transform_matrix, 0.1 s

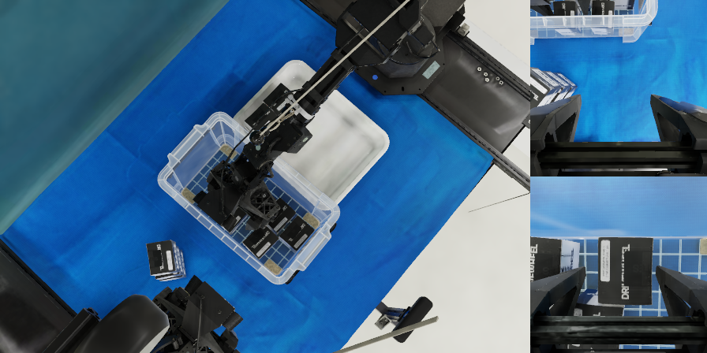R 22 54 48, -7 46 -89, 100 2 -7, 69. L -86 213 269, 0 -49 -87, -100 -1 0, 69. Camera -134 134 1230, 13 -15 -98, -75 -66 0
right matrix: 0.014 0.997 -0.071 0.022 0.889 0.020 0.458 0.054 0.458 -0.070 -0.886 0.048; gripper: 0.069
left matrix: 0.005 -1.000 0.002 -0.086 -0.870 -0.006 -0.494 0.213 0.494 0.001 -0.870 0.269; gripper: 0.069

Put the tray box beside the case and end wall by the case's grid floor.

right matrix: 0.104 0.969 -0.224 0.030 0.881 0.015 0.474 0.060 0.462 -0.247 -0.852 0.068; gripper: 0.070
left matrix: 0.005 -1.000 0.002 -0.086 -0.870 -0.005 -0.493 0.213 0.493 0.001 -0.870 0.268; gripper: 0.070
